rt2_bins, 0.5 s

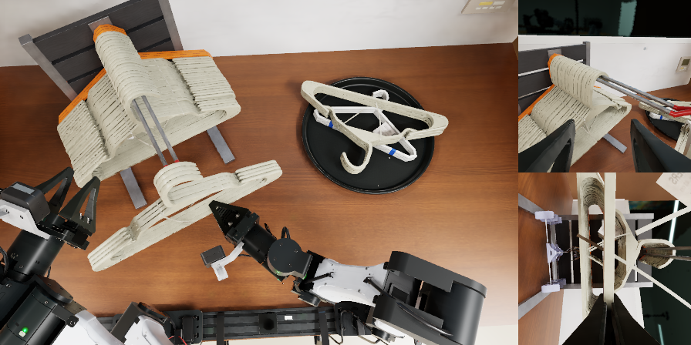R 226 98 207, 68 74 2, 1 -3 100, 6. L 223 280 395, 92 -40 -6, -39 -92 7, 46. Camera 24 13 900, 36 -1 -93, -5 -100 -1

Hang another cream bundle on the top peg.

0 139 134 128 128 127 127 255 128 128 128 128 128 128 131
